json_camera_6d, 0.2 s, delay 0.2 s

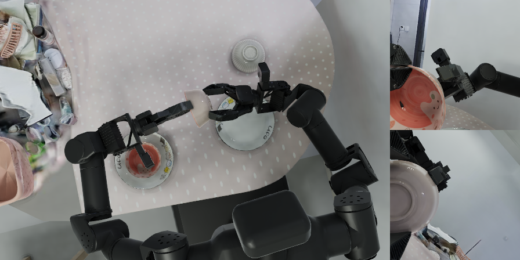R 23 -85 1324, -98 12 -13, -17 -72 67, 96. L -19 -71 1279, 92 -39 6, 1 19 98, 5. Camera 1540, 0 -4 -100
{"right": {"position": [0.023, -0.085, 1.324], "rotation": [0.015, -0.687, -0.726, -0.175, -0.717, 0.675], "gripper": 0.096}, "left": {"position": [-0.019, -0.071, 1.279], "rotation": [0.396, 0.900, -0.181, 0.014, 0.191, 0.981], "gripper": 0.005}}

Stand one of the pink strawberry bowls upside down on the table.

{"right": {"position": [0.028, -0.086, 1.325], "rotation": [0.008, -0.690, -0.724, -0.174, -0.714, 0.678], "gripper": 0.108}, "left": {"position": [-0.012, -0.065, 1.278], "rotation": [0.374, 0.910, -0.178, 0.015, 0.186, 0.982], "gripper": 0.000}}
